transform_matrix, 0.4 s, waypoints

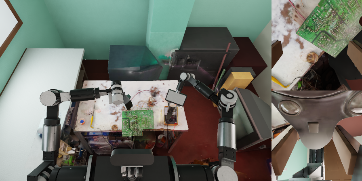R 468 -298 115, -59 27 -76, -41 -91 0, 38. L 444 45 258, 11 -13 -99, -77 -64 0, 68. Camera -83 3 1212, 56 -3 -83, -1 -100 2
right matrix: 0.693 -0.409 -0.593 0.468 -0.307 -0.913 0.269 -0.298 -0.652 -0.004 -0.758 0.115; gripper: 0.038
left matrix: 0.626 -0.772 0.107 0.444 -0.760 -0.635 -0.135 0.045 0.172 0.003 -0.985 0.258; gripper: 0.068

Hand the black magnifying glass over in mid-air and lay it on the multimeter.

right matrix: 0.695 -0.406 -0.594 0.468 -0.305 -0.914 0.268 -0.298 -0.652 -0.005 -0.758 0.105; gripper: 0.018
left matrix: 0.625 -0.773 0.108 0.444 -0.761 -0.634 -0.136 0.045 0.173 0.003 -0.985 0.258
